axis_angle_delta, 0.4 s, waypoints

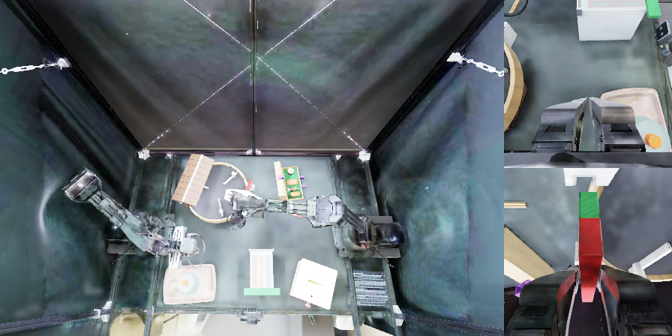R 152 33 159, 44 -10 -89, 27 96 3, 13. L -94 222 193, -2 -58 -81, -100 2 1, 0. Camera -221 -1 1245, 42 1 -91, 1 -100 0

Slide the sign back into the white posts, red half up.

right position: 0.0 -0.1 -1.0; rotation: -0.99 0.14 -0.05 0.6; gripper: 0.0
left rotation: -0.24 -0.12 0.96 0.1
